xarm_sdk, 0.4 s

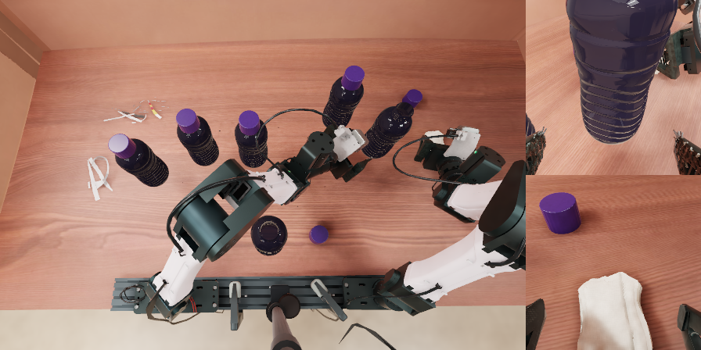R 383 -454 43, 85 -20 -48, -23 -97 0, 91. L 357 -206 91, 43 -85 -31, -89 -45 1, 91. Camera 58 28 787, 31 1 -95, -2 -100 -2
right.set_servo_cartesian([383.0, -453.6, 42.9, -179.6, -61.0, -13.7])
right.set_gripper_position(847)
left.set_servo_cartesian([357.0, -206.4, 91.3, 177.8, -71.7, -61.0])
left.set_gripper_position(848)

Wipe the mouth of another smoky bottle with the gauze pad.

left.set_servo_cartesian([357.0, -209.3, 96.4, 177.0, -72.5, -60.6])
left.set_gripper_position(849)
